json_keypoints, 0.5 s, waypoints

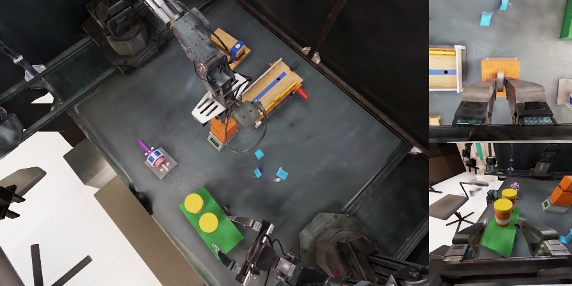R -193 -218 100, -31 90 -29, 95 31 -3, 68. L 9 -6 150, 0 -22 -98, -100 -2 0, 7. Camera -187 -190 793, 19 22 -96, 74 -67 -1
{"right": {"points": [-156.1, -326.7, 135.3, -235.2, -232.1, 101.5, -151.4, -204.3, 98.7]}, "left": {"points": [8.2, 20.4, 266.6, -5.0, -6.5, 149.6, 22.2, -5.8, 149.5]}}

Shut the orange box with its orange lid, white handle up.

{"right": {"points": [-156.1, -326.8, 135.1, -235.2, -232.2, 101.5, -151.3, -204.3, 98.6]}, "left": {"points": [6.4, 19.9, 260.3, -3.4, -5.3, 142.9, 16.6, -4.8, 142.9]}}
